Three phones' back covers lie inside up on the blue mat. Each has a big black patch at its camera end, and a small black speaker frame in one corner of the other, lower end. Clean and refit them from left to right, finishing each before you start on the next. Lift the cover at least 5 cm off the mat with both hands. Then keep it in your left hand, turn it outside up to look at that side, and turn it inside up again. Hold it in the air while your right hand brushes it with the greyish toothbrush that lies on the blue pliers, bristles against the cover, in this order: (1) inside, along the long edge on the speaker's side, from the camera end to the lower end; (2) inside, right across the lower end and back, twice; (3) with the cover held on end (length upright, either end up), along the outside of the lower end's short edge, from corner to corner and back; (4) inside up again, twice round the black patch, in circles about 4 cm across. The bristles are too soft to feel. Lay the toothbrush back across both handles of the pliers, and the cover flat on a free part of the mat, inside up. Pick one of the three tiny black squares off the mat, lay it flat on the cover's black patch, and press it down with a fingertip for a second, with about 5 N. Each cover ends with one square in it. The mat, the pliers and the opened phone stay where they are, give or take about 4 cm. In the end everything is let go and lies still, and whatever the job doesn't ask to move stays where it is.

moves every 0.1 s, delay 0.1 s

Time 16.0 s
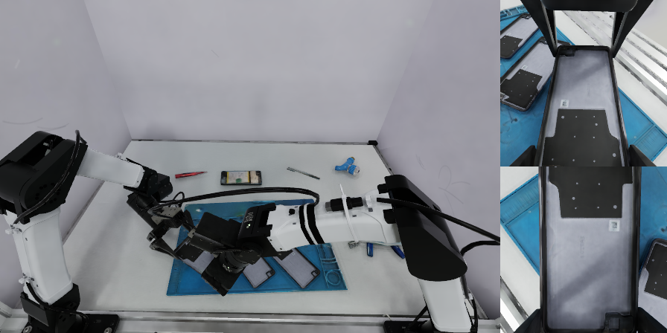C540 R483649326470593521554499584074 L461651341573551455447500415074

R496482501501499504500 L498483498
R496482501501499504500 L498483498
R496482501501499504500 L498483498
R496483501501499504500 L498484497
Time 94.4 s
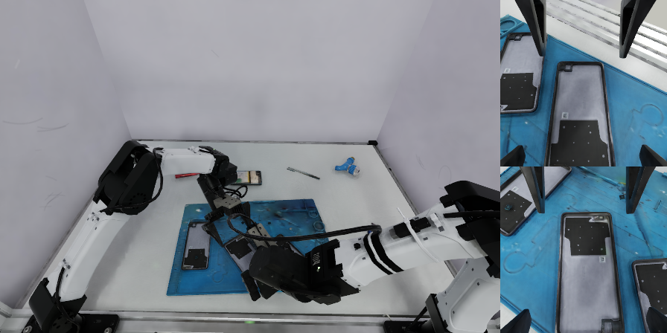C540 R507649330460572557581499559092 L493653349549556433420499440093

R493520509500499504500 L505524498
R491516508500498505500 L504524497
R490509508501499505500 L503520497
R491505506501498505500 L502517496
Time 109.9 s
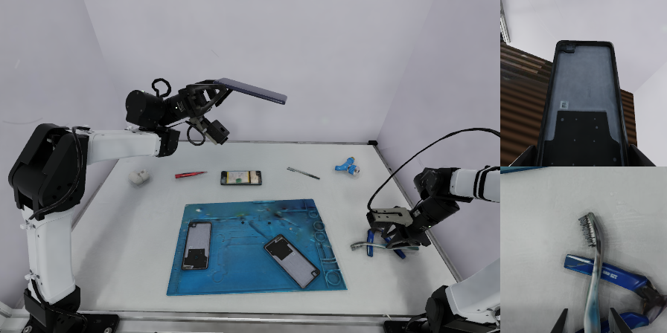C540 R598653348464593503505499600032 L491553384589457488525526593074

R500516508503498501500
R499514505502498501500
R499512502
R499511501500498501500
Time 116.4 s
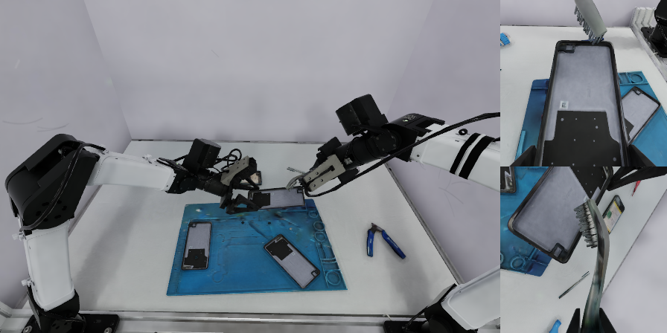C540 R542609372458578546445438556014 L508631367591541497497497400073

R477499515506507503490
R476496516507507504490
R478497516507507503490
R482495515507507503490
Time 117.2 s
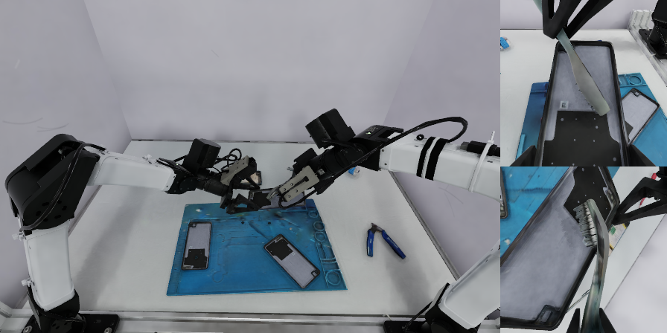C540 R531617372459580544443440556014 L509630366592540496496498400073

R490490514506506503490 L500502501
R489491513506505503490 L500502501
R491488513507505504490 L500502501
R493484514507506504490 L500502501
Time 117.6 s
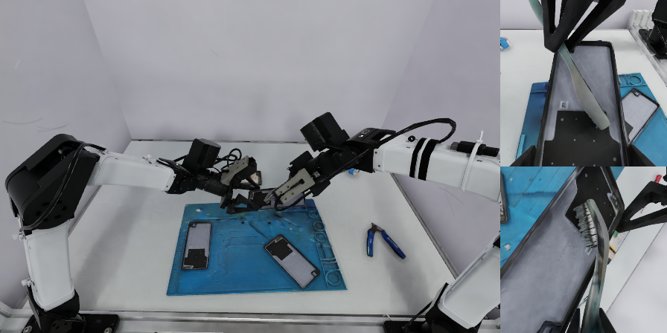C540 R529619372460581543442441557014 L509630366592540496496498400073

R495482515507506505490 L500502501
R496482514507506504490 L500502501
R496482514507506504490 L500502501
R496483514507506504490 L500502500
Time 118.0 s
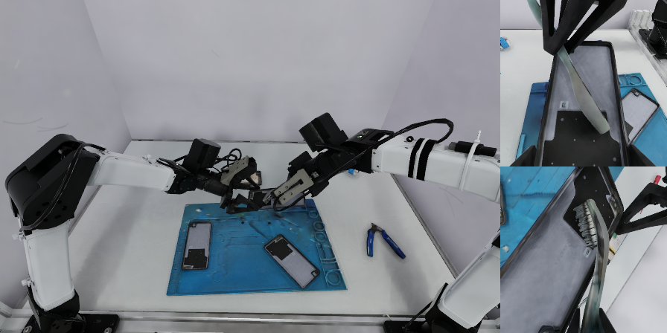C540 R529619372460581543443441557014 L509630366592540496496498400073

R496484512506505504490 L500502500
R497489508505504503490 L500502501
R499494504503502501490 L500502500
R500497502 L500502500
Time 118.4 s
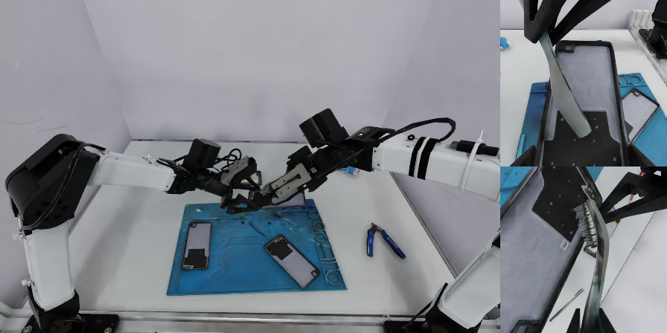C540 R528616375459577549447436556014 L509630366592540496496498400073

hold
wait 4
R490510504499495501490
R479519510498490502490
R471526514498486503490
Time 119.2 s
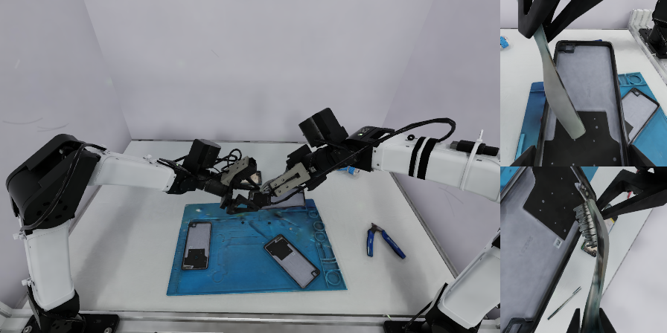C540 R527616376459576550448435555014 L509630366592540496496498400073

R476529511497489501490
R486525506497494499490
R509508503500503500490
R527498500502510500490
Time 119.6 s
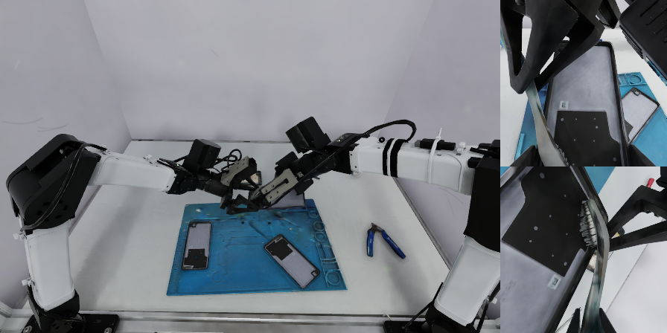C540 R521624379456578544444438554014 L508631366591540496496498400073

R536496498502513500490
R548494494503518500490
R553494493503520499490
R551497492502520499490
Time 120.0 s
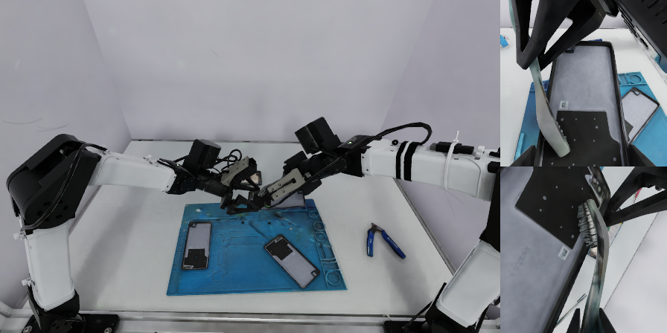C540 R528622378460577551450436558014 L508631366591540496496498400073

R551498490502521499490
R553500487502522499490
R550504485501521499490
R552503485502523498490
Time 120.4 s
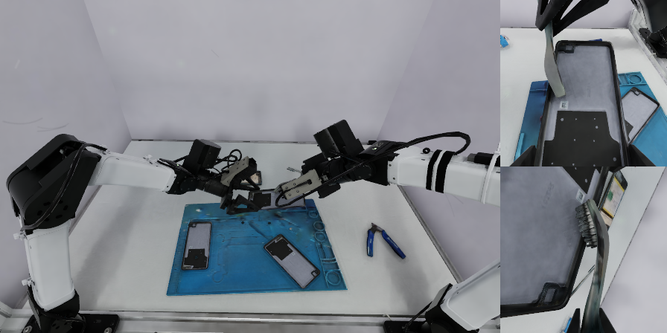C540 R540619376470574560461433563014 L508631366591540496496498400073

R554503486502525498490
R547506488501522497490
R534510476499519497490
R520513465498517496490
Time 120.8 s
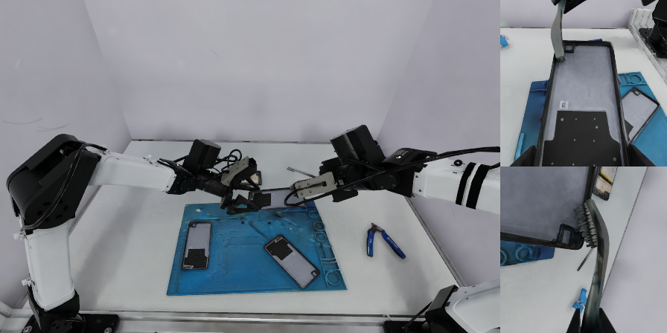C540 R551616373481571568474429566014 L508631366591540496496498400073

R512517459497515495490
R505517453497507496490
R507516454497503496490
R510515460497500496490
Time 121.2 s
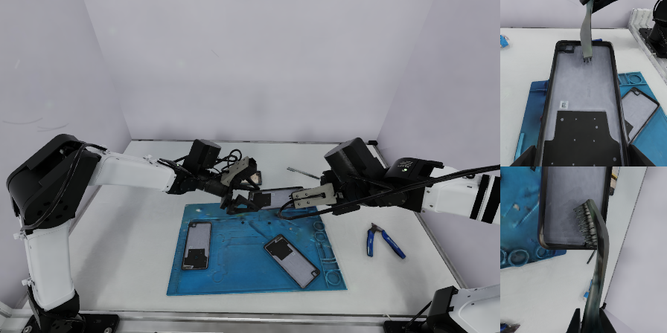C540 R550616362486571569478430568014 L508631366591540496496498400073

R507510488498499497490
R503508515499497497490
R499508534500496497490
R500507544500496497490
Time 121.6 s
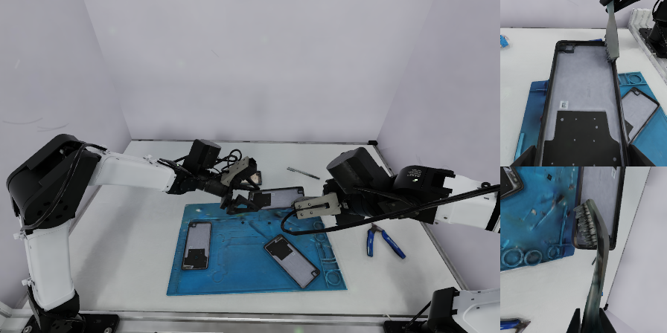C540 R550617358485571568477430568014 L508631366591540496496498400073

R498501546500496499490
R500500539500496499490
R504502510500499499490
R506505481499501498490
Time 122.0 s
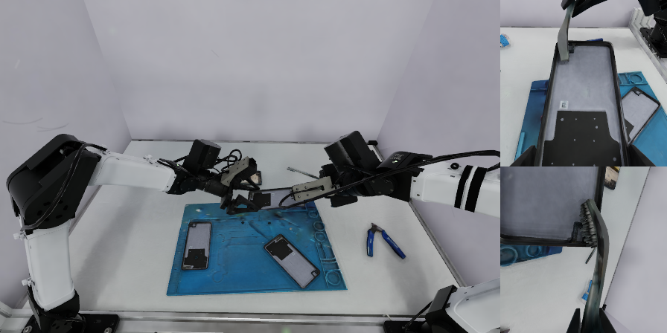C540 R551618371487572568477431569014 L508631367591541496497498400073

R511507462499505497490
R511509451498504497490
R513512448497504496490
R513514457497503496490
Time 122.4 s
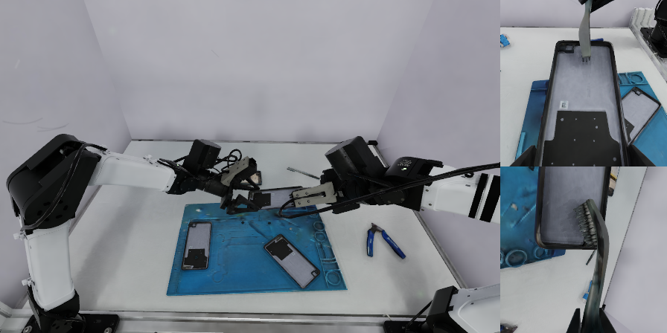C540 R550616362485571569478429567014 L508631367591541496497498400073

R509513486498501496490
R505511514500499497490
R500508534501497498490
R500510542498495496490
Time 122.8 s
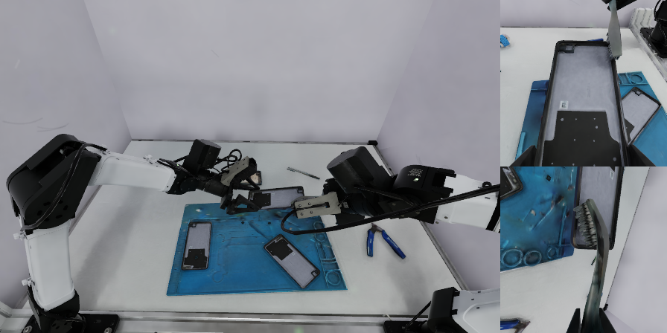C540 R550616358484571569478430567014 L508631367591541496497498400073

R500508544495493495490
R500503535496493496490
R504489520499496497490 L501499503499500497490
R505476506502498497490 L502498506499499495490
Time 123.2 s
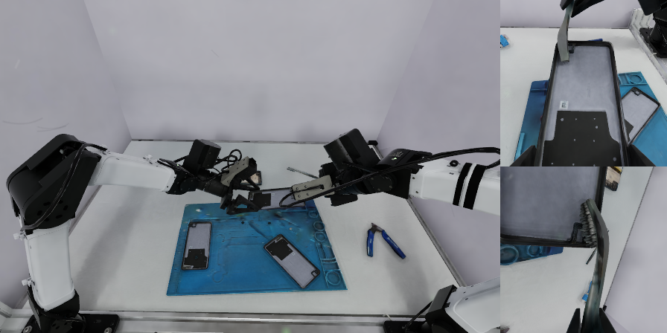C540 R551618371487573567476432570014 L508631366591540496497498400073

R506471500502499498490 L502499507499498494490
R508465503503498503490 L503498511499496491490
R511464506503497507490 L504496515499495488490
R512459509504496511490 L506493519499494485490
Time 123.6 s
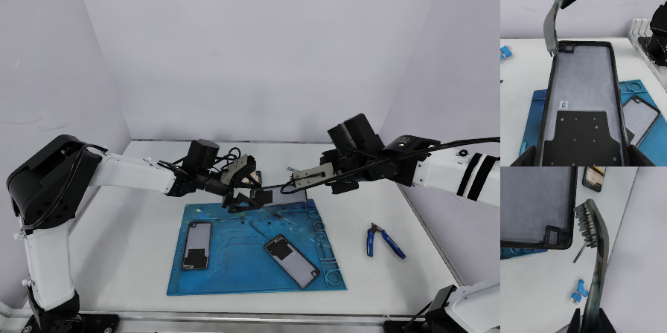C540 R551609374484571569477429567014 L510628367594533497497499400073

R508467506503496509490 L505496517499495488490
R508468506503494511490 L506493518500494486490
R511470507502492512490 L508489520500493485490
R516468510502492513490 L509487522501493483490
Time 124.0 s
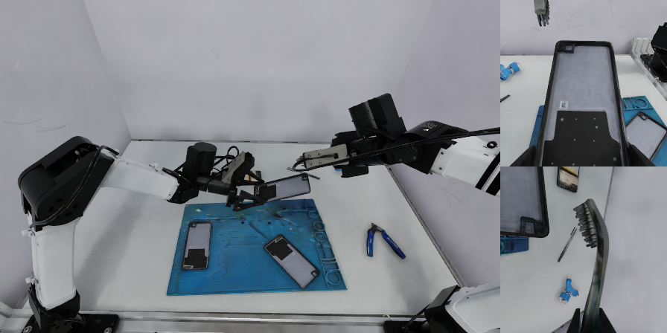C540 R554599378477566572485425564014 L513625369598521499499500400073

R516460516502491517490 L513483525501492479490
R510457518502488520490 L516476529502491476490
R506458522501486523490 L519468533502489472490
R503464525500485524490 L523458534503488469490
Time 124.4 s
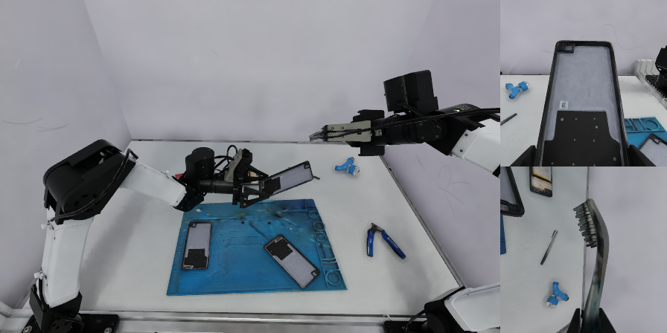C540 R562585385465558574498421561014 L517623374600504502502499400073

R496474526498483525490 L525452533504488468490
R491475526498483526490 L524452532503488467490
R486471526498483529490 L523454533502487467490
R482467525498483530490 L521457535500487468490
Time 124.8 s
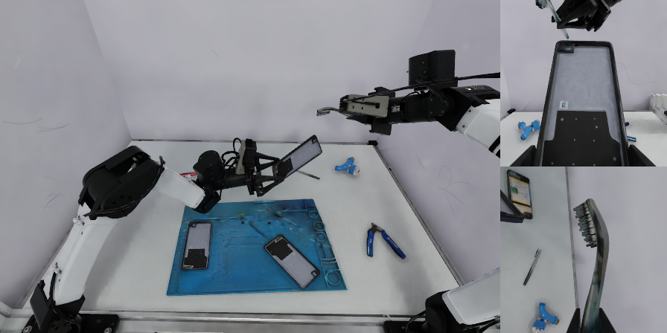C540 R565577396448549570510422562014 L526612381597476507508503400073

R481469521497485529490 L518462533498487471490
R482474516497487525490 L514468531496488475490
R485479510496489521490 L509474528495489479490
R488482507497491517490 L506482526495490483490
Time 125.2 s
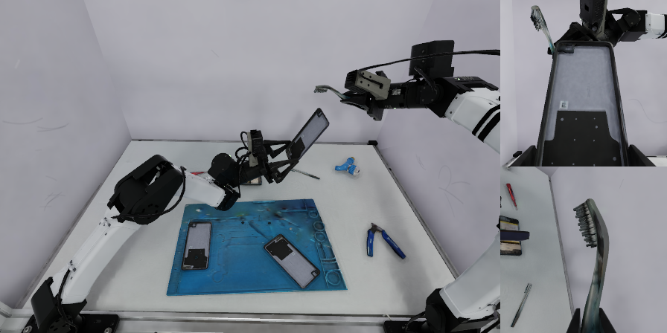C540 R561570404431535563522428565014 L534600387587452511515504401073

R492486506498493512490 L504488524494491487490
R495491505498495507490 L503493522494492490490
R496495505499496504490 L503496521494493492490
R497497505499497502490 L504497519494493493490
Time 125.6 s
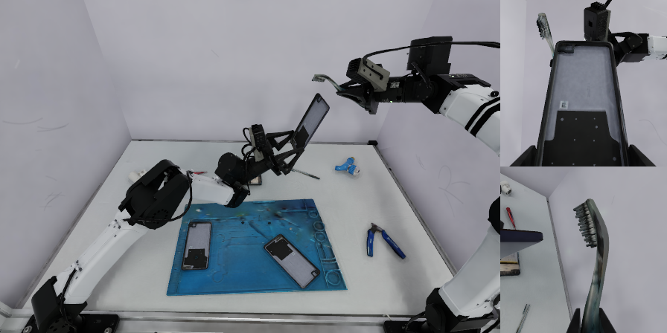C540 R559565406425529559527431567014 L536594390580442514519503402073

R498501504498497502490 L504500519493494494490
R497502504498497501490 L505502519493494494490
R497504503497496501490 L506503519493494495490
R497505501497497501490 L505507519492494497490
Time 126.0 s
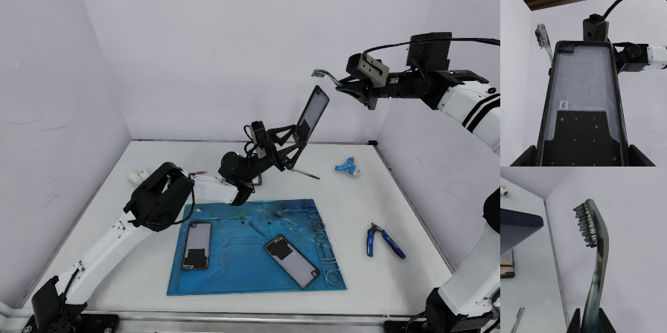C540 R559563408425527560527430566014 L537590391576436514521504402073

R498506499496497501490 L503511518492495499490
R498507498496497501490 L502512518492495500490
R498507498496497501490 L502512517492495500490
R498507498497497501490 L502512517492495500490
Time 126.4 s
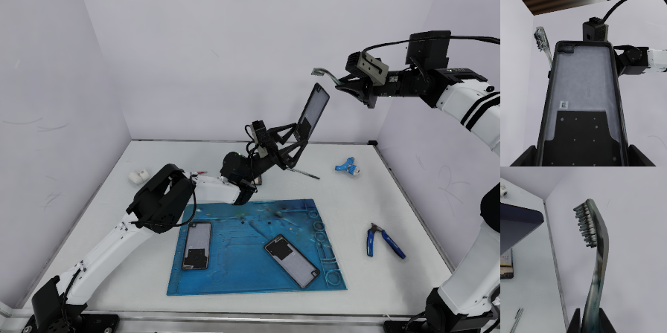C540 R558563409424527559527430566014 L538589391574435514522503402073

R499507498497497501490 L502512517492496500490
R500505498 L502511515493496500490
R500504499 L502508511495497500490
R501504500 L500503507497498500490
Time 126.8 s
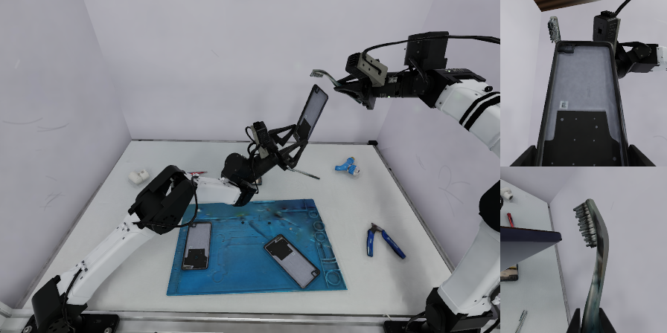C540 R557564408422528556525432568014 L538592394574436520524498403073

R502503501 L499497502
R502503501 L498495499
R502503501 L498495498
R501503501 L499495497
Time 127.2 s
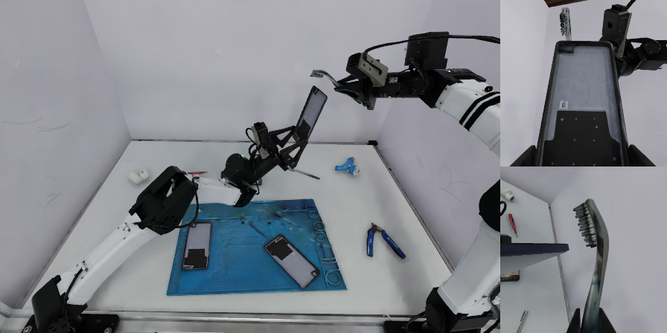C540 R558564408422528556525432569014 L539594396574437523526495404073

R500503501 L499495497
R500503501 L499495497
R500503501 L499495497
R500502501 L499495497
R500503501 L499495497
R500502501 L499495498
L499496498
L499496498
L499496498
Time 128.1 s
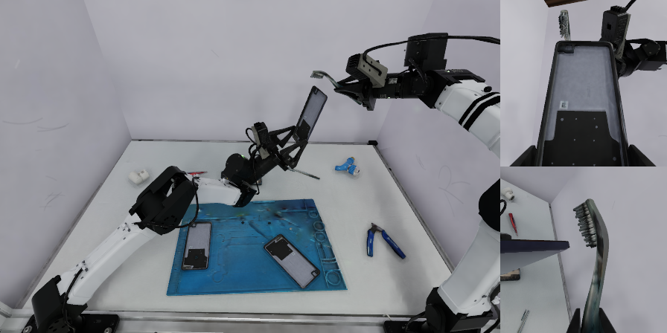C540 R558565408422528556525432569014 L539594396574437523526495404073

L499496498
L499496499
L499496499
L499497499
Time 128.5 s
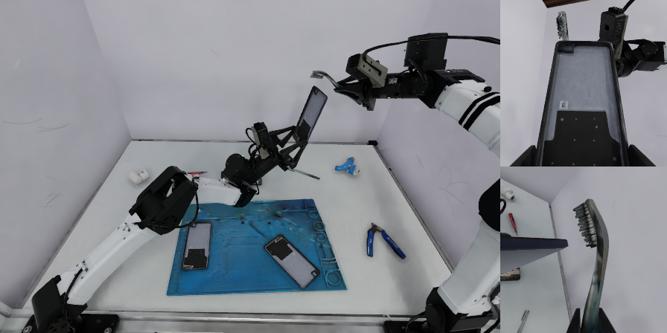C540 R558565408422528556525432569014 L539593396574436522525496403073

L499497500
R501504497501500500490 L499497500
R502509495502500500490 L499497500
R500513495 L499497500
R499505494503500500490 L499497500
R498489494506500500490 L499497500
